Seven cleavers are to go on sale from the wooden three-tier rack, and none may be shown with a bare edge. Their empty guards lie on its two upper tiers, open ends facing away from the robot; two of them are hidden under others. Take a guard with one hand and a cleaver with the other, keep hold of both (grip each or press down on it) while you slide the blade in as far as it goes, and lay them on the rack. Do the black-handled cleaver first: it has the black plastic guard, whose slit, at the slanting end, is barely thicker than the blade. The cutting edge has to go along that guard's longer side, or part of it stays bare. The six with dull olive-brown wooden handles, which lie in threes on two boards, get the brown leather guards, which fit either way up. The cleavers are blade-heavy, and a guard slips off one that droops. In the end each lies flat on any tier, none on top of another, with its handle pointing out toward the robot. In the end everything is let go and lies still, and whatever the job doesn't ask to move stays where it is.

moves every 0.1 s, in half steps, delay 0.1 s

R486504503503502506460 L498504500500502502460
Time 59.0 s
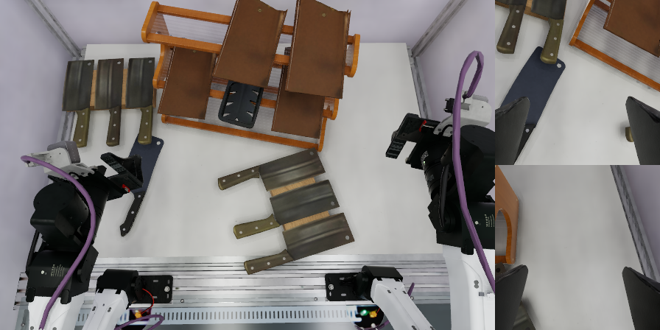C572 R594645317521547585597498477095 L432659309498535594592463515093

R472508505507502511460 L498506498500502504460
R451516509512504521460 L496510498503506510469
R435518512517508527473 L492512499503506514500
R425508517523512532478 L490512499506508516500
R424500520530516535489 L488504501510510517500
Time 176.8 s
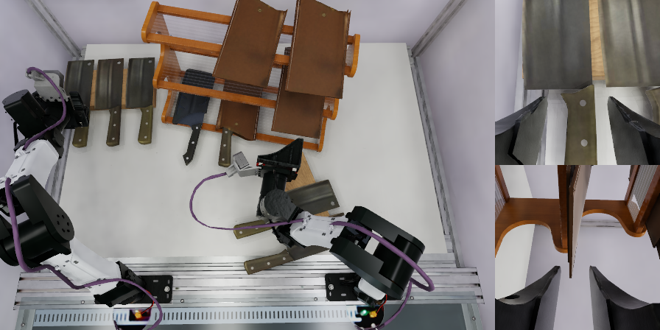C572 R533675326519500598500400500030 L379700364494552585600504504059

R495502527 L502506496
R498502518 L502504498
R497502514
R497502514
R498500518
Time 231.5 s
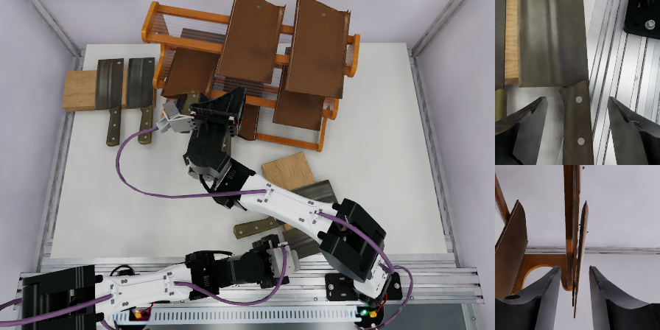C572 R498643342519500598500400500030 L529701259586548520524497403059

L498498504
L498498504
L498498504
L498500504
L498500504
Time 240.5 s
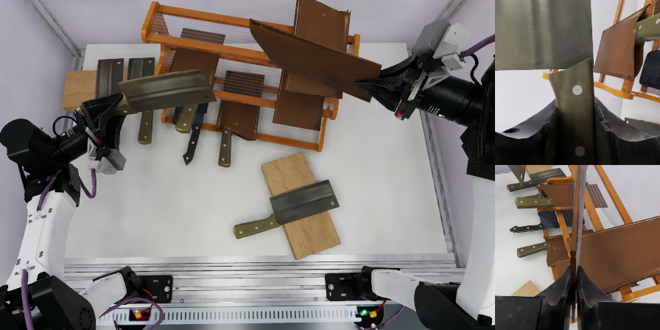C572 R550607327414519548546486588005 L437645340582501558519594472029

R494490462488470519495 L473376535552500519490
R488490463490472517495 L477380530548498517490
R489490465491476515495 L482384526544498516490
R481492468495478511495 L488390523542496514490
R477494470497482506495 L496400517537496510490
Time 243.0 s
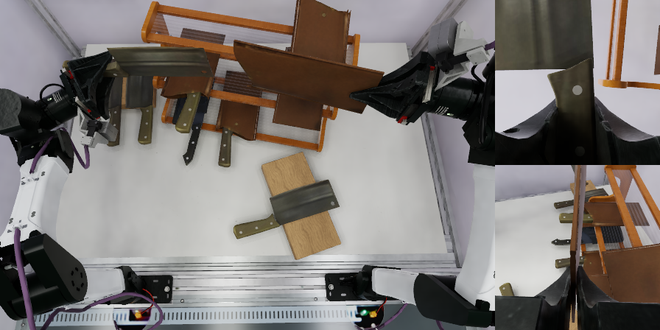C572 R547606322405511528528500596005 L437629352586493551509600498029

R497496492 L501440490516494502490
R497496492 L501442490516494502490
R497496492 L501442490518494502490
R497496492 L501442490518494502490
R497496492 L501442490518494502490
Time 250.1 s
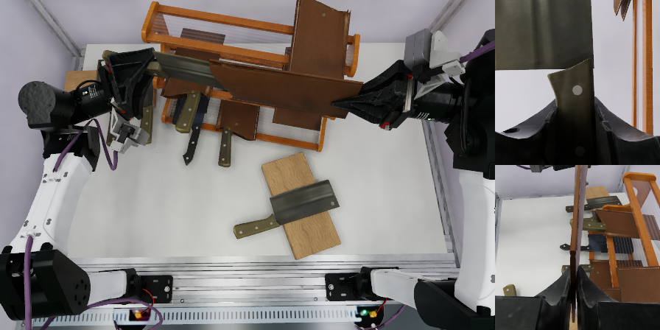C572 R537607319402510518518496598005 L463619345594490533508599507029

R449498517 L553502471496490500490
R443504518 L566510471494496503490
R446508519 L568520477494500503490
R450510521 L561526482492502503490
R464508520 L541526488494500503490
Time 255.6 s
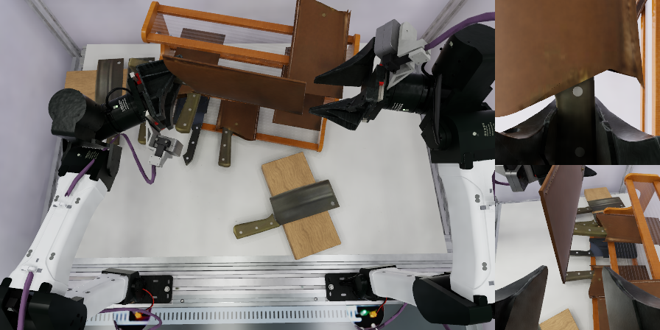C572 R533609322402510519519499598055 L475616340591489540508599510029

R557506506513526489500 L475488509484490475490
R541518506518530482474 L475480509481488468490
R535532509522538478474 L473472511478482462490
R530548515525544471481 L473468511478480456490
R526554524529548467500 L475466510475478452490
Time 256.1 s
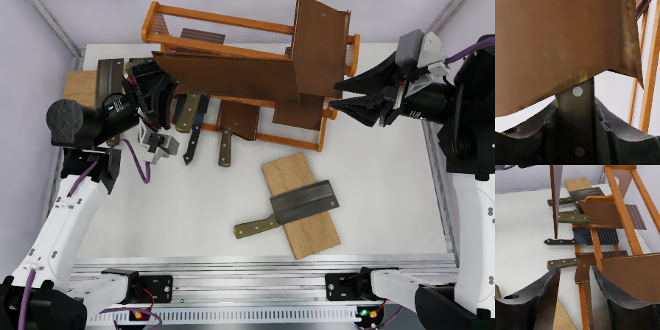C572 R541611323406514531530492595031 L472617341588483544520598499029

R519554528535548462500 L475468509475478448490
R517554532538550458500 L480468506473480446490
R517558534540552458500 L480468506473478446490
R519556534542554456500 L478468506472478444490
R524556536542554458500 L477470506471476447490
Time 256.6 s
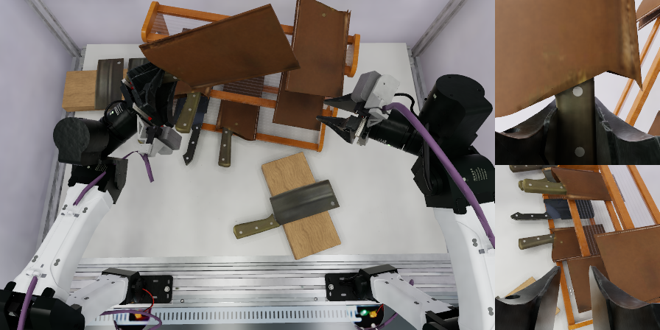C572 R537624322417526549543473586030 L471615341578471556543589486029

R526552538544556458500 L477474506471476447490
R528548537546556457500 L477478508469476451490
R528546535548556457500 L477486510465476453490
R529540533548556459500 L477496512460476458490
R531536533550556459500 L479502514456476460490
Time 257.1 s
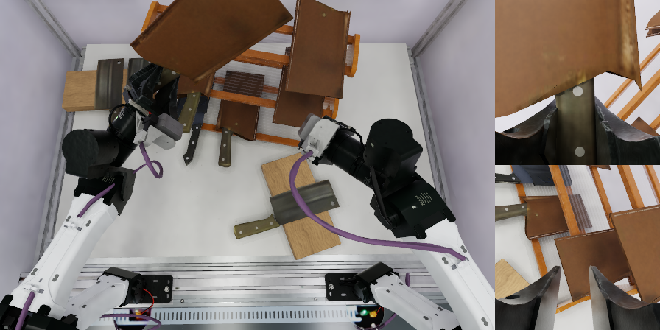C572 R532641322434535567546449572030 L470613341564465568565572476029

R533532529550556461500 L479504512454476462490
R535528527550556461500 L483498510456476466490
R534524523551558463500 L483486508459476468490
R534524521549558463500 L484470504465476469490
R534528517547558463500 L484464500467476469490
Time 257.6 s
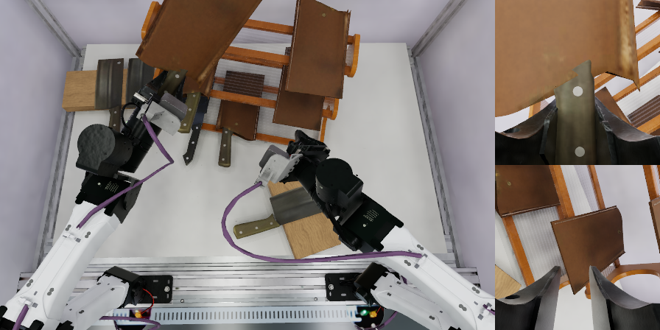C572 R528656321455532583541424551030 L470623343550482584578551464029

R535528513545558463500 L486464497467476471490
R539520506543558464500 L487468495467478473490
R538514502543558466500 L490472497467478473490
R540510498541556468500 L494480499467480475490
R542510494539556468500 L498490502466480477490
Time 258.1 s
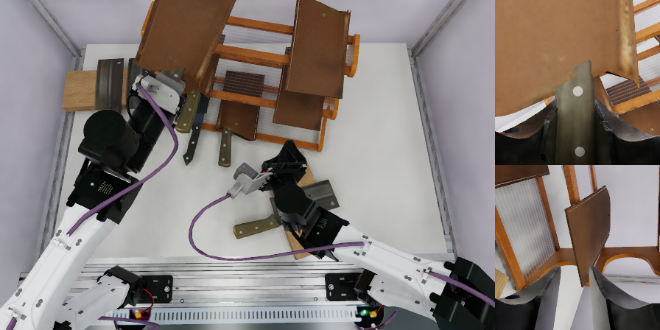C572 R525670321481521596524406525030 L468626341537503593589529464029

R546506494535554470500 L503498506466482481490
R545502492531554473500 L505508508464482483490
R548496493528550475500 L505510506464482485490
R546494496522548478500 L504508504466482485490
R547492503518542482500 L504502504473484487490
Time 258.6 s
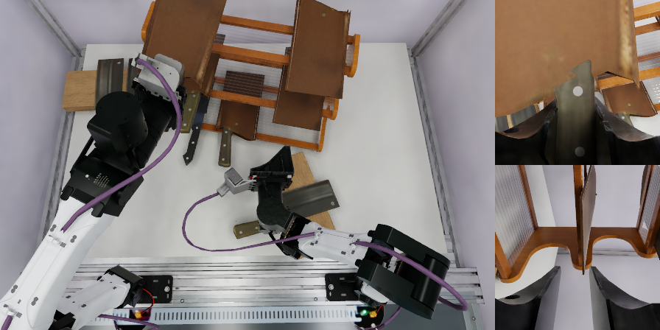C572 R525677321501508600508401508030 L468632340529524593593515468029

R543488512515538486500 L504498502475484486490
R539480524512532495500 L504492504483486490490
R535474529508526499500 L505486508489488491490
R537474531506522501500 L505480510495490492490
R533480525504518502500 L505474512499492492490
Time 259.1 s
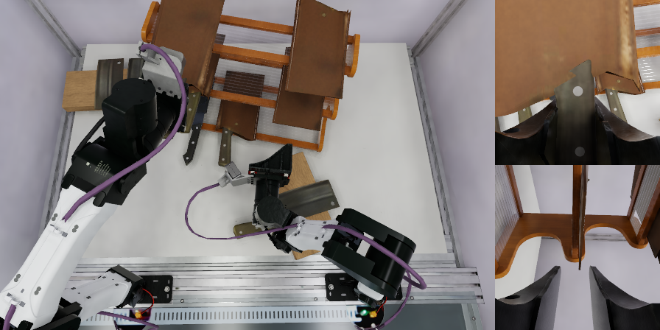C572 R527678324512501599501400501030 L468638338523541588596505473029

R526486520502514500500 L506468516503494494490
R520490520502512500500 L508464515505494493490
R518492520500510498500 L508464517505494493490
R516492523500510498500 L508464517505494493490
R516492521500510498500 L508464519508494495490
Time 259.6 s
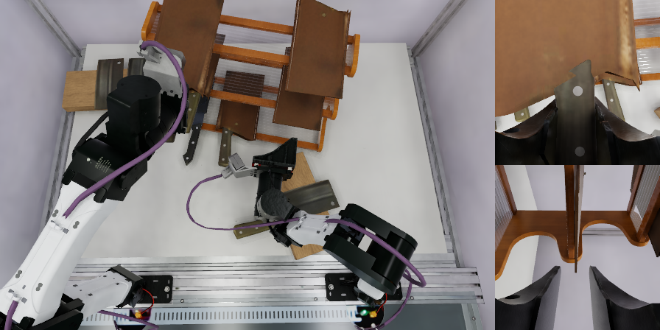C572 R530677327515500599502400500030 L468640337521547586597502475029

R514494515500510498500 L506464520510494495490
R513498509498510496500 L506462520512496497490
R513500507498510496500 L506460522512496497490
R513498505498510496500 L506458522514496497490
R513498505498510496500 L506458523514496497490
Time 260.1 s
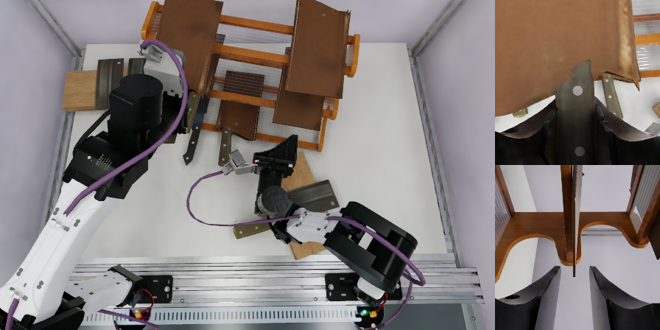C572 R530676329515500599502400499030 L468641337520549585597501476029

R513498505498510496500 L506458522514498497490
R513498505498510496500 L506458523516498496490
R513498505498510496500 L508458523516498496490
R513498505498510496500 L508458523516498496490
R515498505500510498500 L506458523516498496490
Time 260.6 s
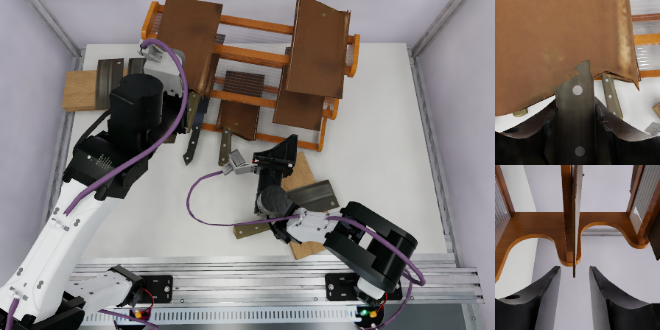C572 R530676329515500599502400499030 L468641336520549585597501476029

R514500503498510498500 L508458523516498496490
R514500503498510498500 L508458523516498496490
R514498503500508498500 L506458523516498496490
R500500500500500500500 L500500500500500500490
hold
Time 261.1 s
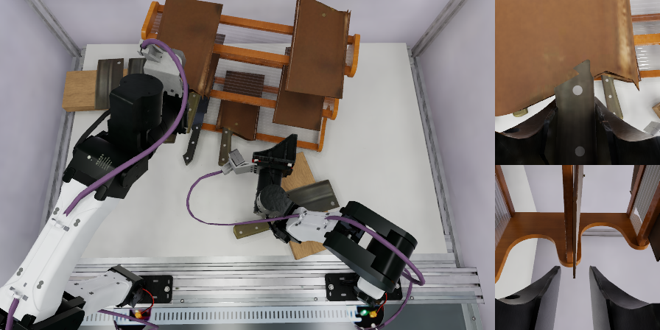C572 R530676329516500599501400500030 L468641336520549585597501476029

hold
R506500501 L502494504
R508500501 L503490506
R508500499 L502494504502500500490
R508500499 L500498502
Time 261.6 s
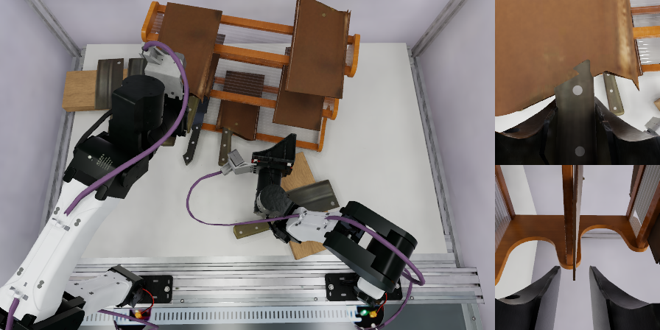C572 R529676329514500599501400500030 L467644335519553583597502477029

R508500499 L500492502
R508500499 L502490504
R506500499 L503488506
R508500499 L503486506
R508500499 L503486506
R506500499 L503486506
R506500499 L503486506
R506500499 L503486506
R506500499 L503484506
R506500499 L503486506
R506500499 L503486506
R506500499 L503486506
R504500500 L503486506
L503486506
L503486506
R500500500 L503486506
L503486506
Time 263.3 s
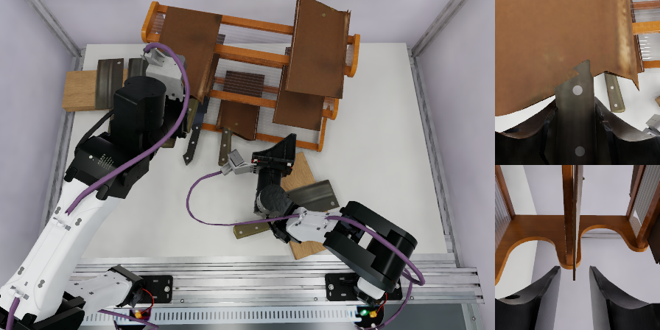C572 R529676329514500599501400500030 L467644335519553582597502477029

L503488506
L502488504
L500490504
L500490502
L500490502
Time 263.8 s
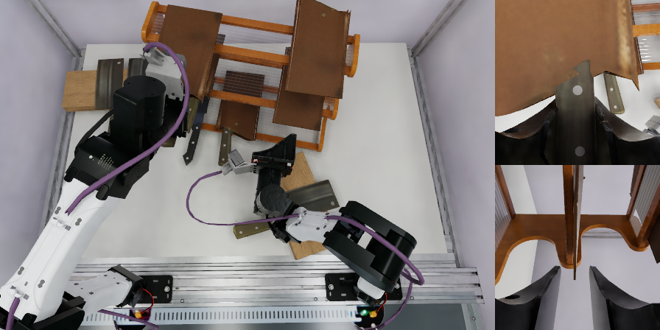C572 R529676329515500599501400500030 L467644335519553583597502477029

L500490502
L500490504
L500490502
L500490502
L500492502
L500492502
L500492502
L500492502
L500492502
L500492502
L500492502
L500492500
L500494500
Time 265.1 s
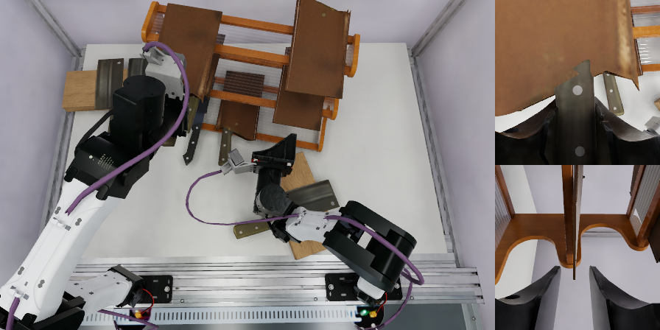C572 R529676329515500599502400500030 L467644335519552583597501477029

L500494500
L500494500
L500494500
L500496500
L500494500
L500494500
L500496500
L500496500
L500496500
R506498501500502498500 L501484506504500498490
R512496501500506498500 L503476510508500497490
R516496500500508498500 L505468514510500497490
R516496500500508498500 L505468514510500497490
R512496501500506498500 L504466516512498497490
R508496501 L506464516512498497490
R506496501 L506460518512498497490
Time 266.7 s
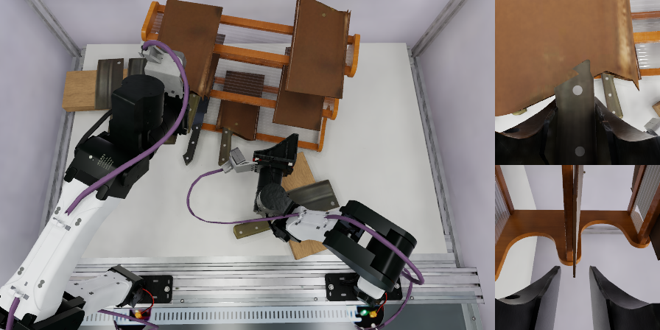C572 R531676329517500598501400500030 L468642336520550584597501477029

R506496501 L504458520514498497490
R506496499 L504458520514498497490
R506496499 L504466520512498499490
R504496500 L502474516508498499490
L501476514506498501490
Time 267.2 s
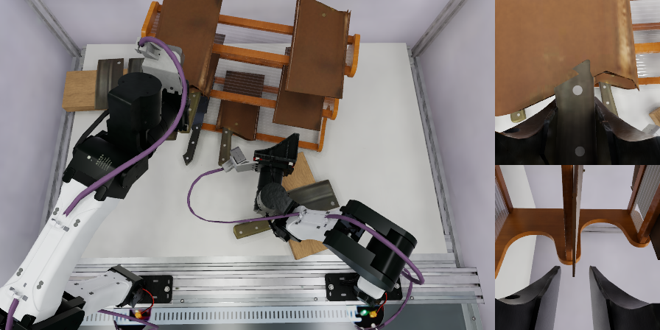C572 R531676330518500598501400500030 L469639338521546586597500477029

L501478514506498501490
L501480512
L501484512
L503486512
L503486512
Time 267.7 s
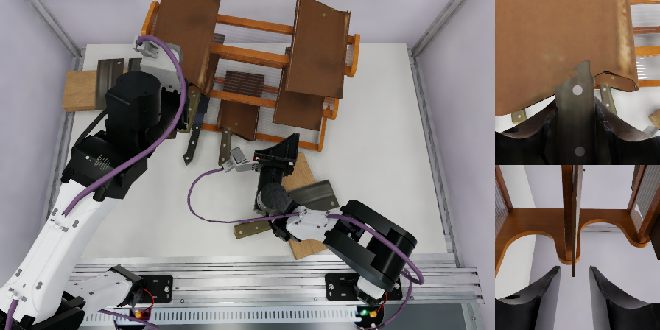C572 R531676330518500598500400500030 L468638338520545587597500477029

L503486512
L503488512
L501488512
L501490512
L503494512
L503496510
L503496510
L503496510
L503496510
L503496510
L503496510
L503496510
L503498510
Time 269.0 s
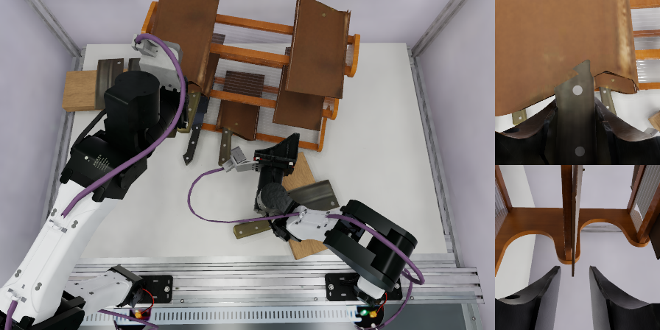C572 R531676330519500598501400500030 L468636338520543588597500478029

L501502508
L500506504
L500506502
L500504502
L500504502
L500504502
L500504502
L500504502
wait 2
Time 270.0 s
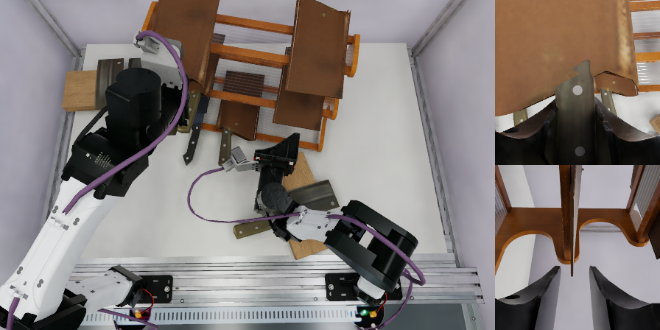C572 R531676330519500598501400500030 L469636339520543588597501478029

hold
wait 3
L497498528494502501490
L498498559490502501490
L497500577486502501490
L490518583482504504490
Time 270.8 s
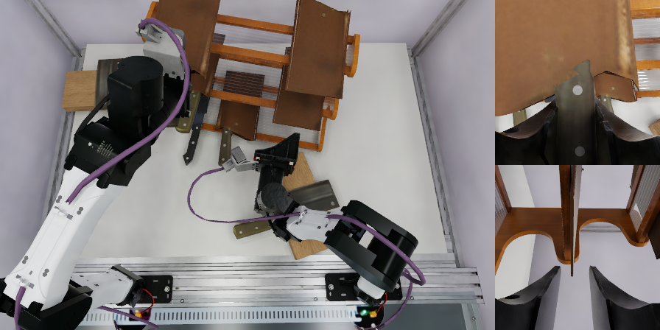C572 R531676330519500598501400500030 L470633345520542588597500478029

L485534576477506506490
L489534551478508504490
L494534541480508504490
L495536531484508502490
L498540522484506502490
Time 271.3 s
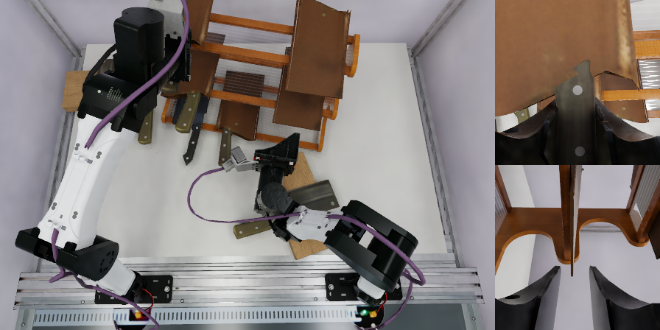C572 R531676330519500598501400500030 L469635362518549585598501478029

L496546518486506501490
L495556507482504502490
L496556496482504502490
L495548492484504500490
L495548490484504500490
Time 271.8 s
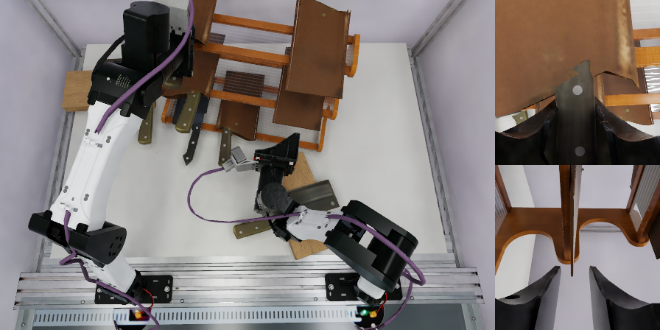C572 R531676330519500598501400500030 L469640366518552583597501478029

L495552488484504500490
L493558489482504502490
L493560491482502502490
L493552487484502502490
L492550483482502502490
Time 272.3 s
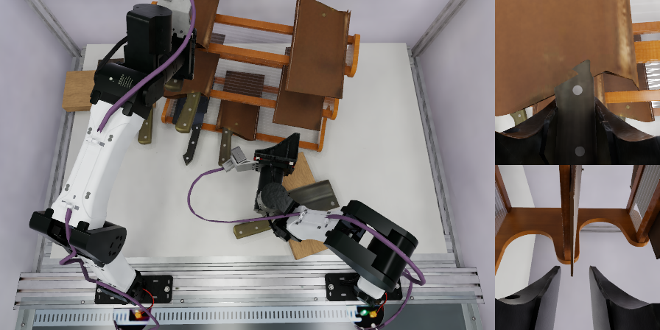C572 R531676330519500598501400500030 L469643366519554582597501477029

L490554479480502502490
L490548481482502502490
L490546481482502502490
L490544481482502502490
L490544481482502502490
L492542483484502502490
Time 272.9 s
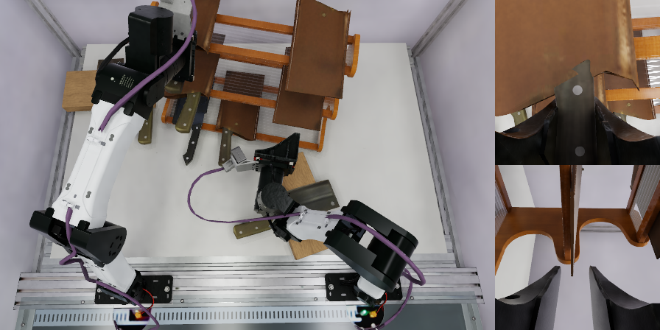C572 R531676329519500598501400500030 L469645365518556581597502477029

L492540483484502502490
L492540483484502502490
L492540483484502502490
L492540483484502502490
L492540485484502502490
L492540485484502502490
L492538485486502501490
L493534487488502499490
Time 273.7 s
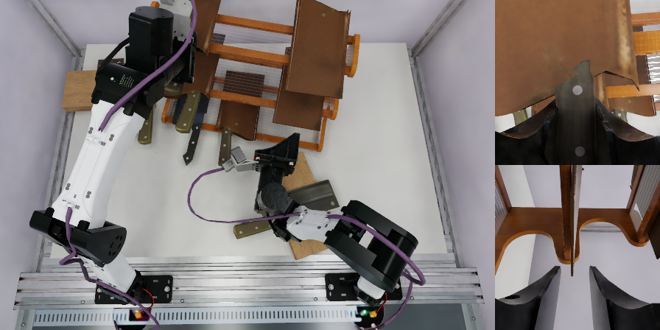C572 R531676329519500598501400500030 L468645365518557580597502477029

L493534489488502499490
L493526489490502499490
L495520490492500499490
L495520490492500499490
L493520491492500499490
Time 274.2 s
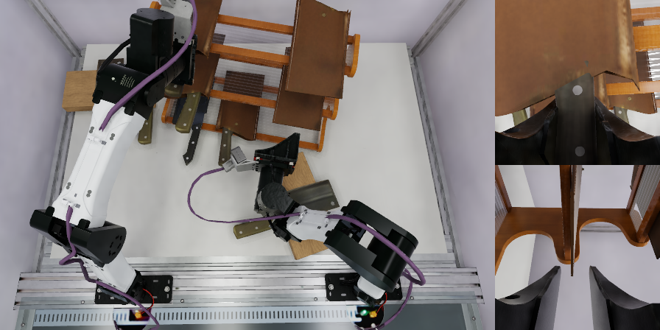C572 R531676329519500598501400500030 L468647364518559579597501476029

L495520490492500499490
L495520490492500499490
L493520491492500501490
L493520491492500499490
L493520491492500499490
L495520490492500499490
L495520490492500501490
L495520490492500499490
L493520491492500499490
L495520490492500499490
L495520490492500501490
L495520490492500499490
L493520491492500499490
L495520490492500499490
L495516492494500501523
L497510494496500500523
L498504496496500500522
L497510488492500503500
L493496475490500503500
L490488461488500503500
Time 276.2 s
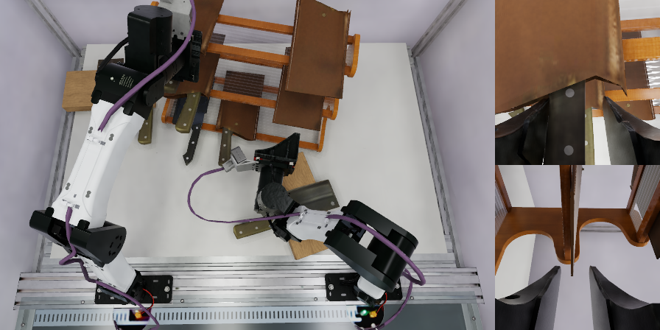C572 R531676329519500598501400500030 L469644366519555582597501476050

L486478439486500503500
L480480420478500506500
L474476396475500507500
L474466378475500507500
L473472364475500507500
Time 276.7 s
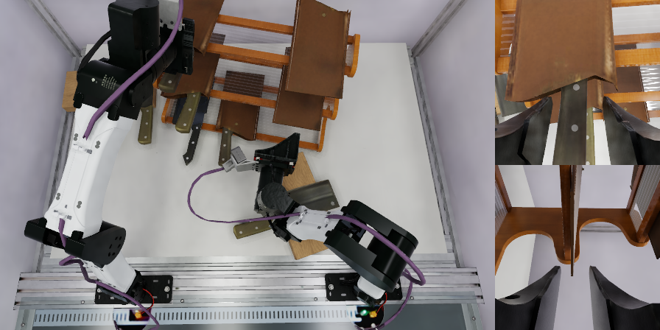C572 R531676329519500598501400500030 L467631362519549585597501477050

L472482356473500507500
L454506376471498507509
L436524398471496507509
L415552430471492507507
L403576453469492507500
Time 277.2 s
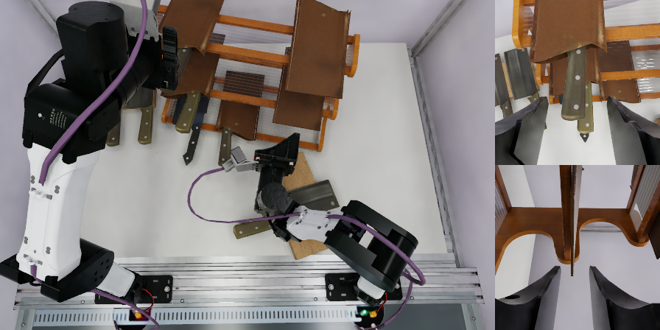C572 R531676329519500598501400500030 L462616346519545587597502478058

L418590468467494507500
L434596486472498505500
L445598497476502502500
L438606500476502502500
L430602507480498502500
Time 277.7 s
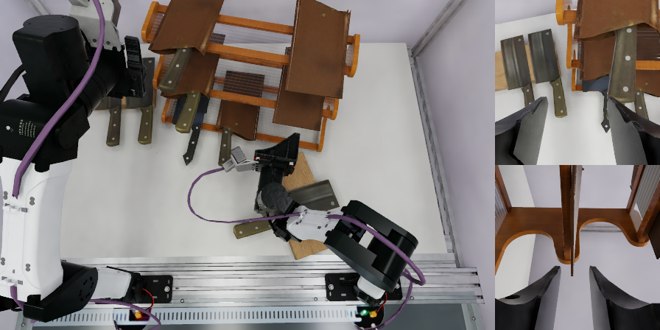C572 R531676329519500598501400500030 L444623345510549587599503486058

L438602508484500500500
L447606509486502497500
L468590499486504497500
L470590503486504497500
L472594505487502495500
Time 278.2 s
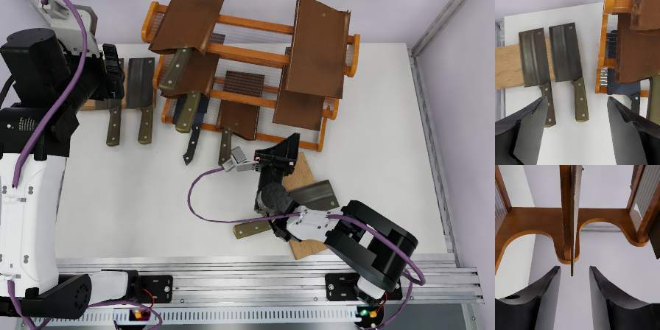C572 R531676329519500598501400500030 L431633350504548587600505492058

L462610506487500495500
L468602497483500496500
L472602499485500495500
L476602502487502493500
L469622507487500493500
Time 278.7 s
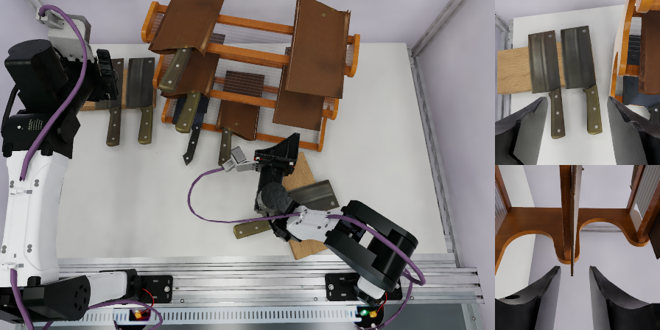C572 R531676329519500598501400500030 L422643356501544590600506496058

L474612499483500494500
L476612500483500494500
L478616504485502493500
L473640509483500492500
L478638500477502492500
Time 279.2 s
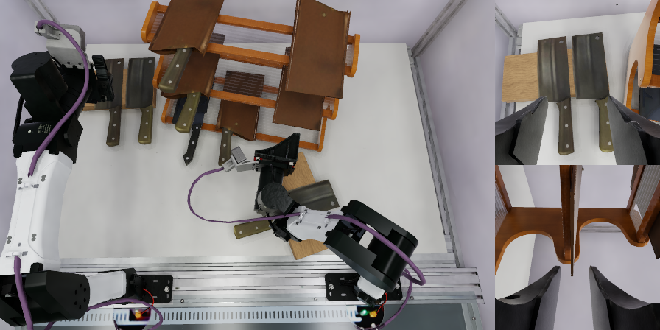C572 R531676329519500598501400500030 L416650359498539592600507500058

L480644504477502490500
L482644504479502490500
L476654504481500490500
L483642496477502490500
L495620486475504490500
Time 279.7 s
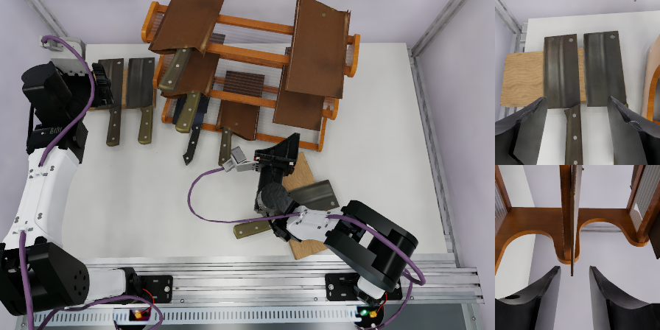C572 R531676329519500598501400500030 L409663364494537593600507503058

L497616486477504490500
L491630491479502490500
L483658492475500488500
L488658483471502489500
L494652478469502487500
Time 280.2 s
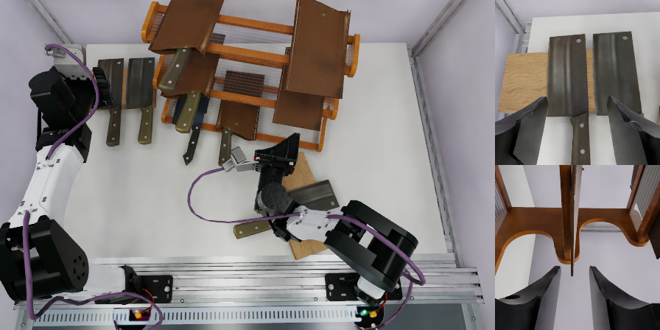C572 R531676329519500598501400500030 L404672368492535593600507506058

L500632478473504489500
L500626480475504488500
L501632474473504487500
L505636467469504487500
L510628463467504487500
